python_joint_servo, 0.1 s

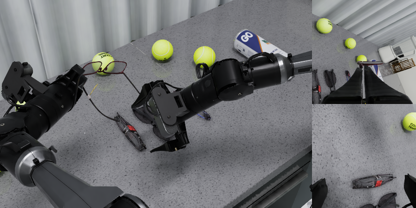R joints 57 91 -75 -21 35 -17, 300 42 123, 56 41 -72, 82 -19 53, 100. L joints 4 88 -69 -85 59 39, 397 139 240, 54 -81 -22, -32 -44 84, 2. Camera -174 404 724, 58 -47 -67, -63 -78 0
right.servo_j([0.998, 1.594, -1.309, -0.371, 0.609, -0.290])
right.gripper.move(0.100)
left.servo_j([0.079, 1.540, -1.209, -1.475, 1.027, 0.689])
left.gripper.move(0.002)

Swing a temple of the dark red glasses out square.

left.gripper.move(0.000)
